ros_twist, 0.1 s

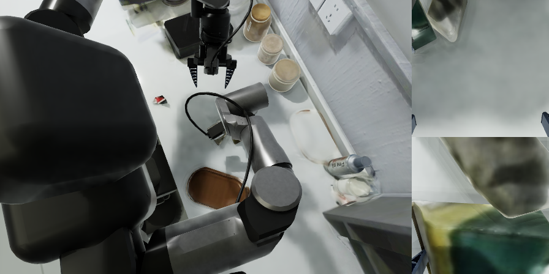R 379 21 19, 14 1 -99, -10 99 -1, 85. L 331 184 93, -25 -54 -81, -91 41 1, 97. Camera 174 -158 825, 9 23 -97, 93 -37 0

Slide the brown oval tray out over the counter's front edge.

right_twist: {linear: {x: -0.052, y: 0.029, z: 0.000}, angular: {x: 0.01, y: -0.02, z: 0.58}}
right_gripper: {position: 0.044}
left_twist: {linear: {x: 0.000, y: 0.000, z: 0.000}, angular: {x: 0.00, y: 0.00, z: 0.00}}
left_gripper: {position: 0.098}
